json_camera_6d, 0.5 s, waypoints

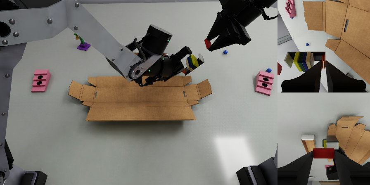R 214 -146 529, -51 51 69, -4 79 -61, 41. L 137 -76 581, 69 -3 72, -62 49 61, 7. Camera 471, 0 -62 -78
{"right": {"position": [0.214, -0.146, 0.529], "rotation": [0.858, 0.339, 0.386, -0.039, 0.792, -0.609], "gripper": 0.041}, "left": {"position": [0.137, -0.076, 0.581], "rotation": [0.375, 0.870, -0.320, -0.617, 0.492, 0.614], "gripper": 0.007}}

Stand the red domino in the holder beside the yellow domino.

{"right": {"position": [0.174, -0.134, 0.517], "rotation": [0.809, 0.371, 0.456, -0.009, 0.784, -0.621], "gripper": 0.030}, "left": {"position": [0.137, -0.075, 0.581], "rotation": [0.375, 0.870, -0.320, -0.618, 0.491, 0.614], "gripper": 0.000}}
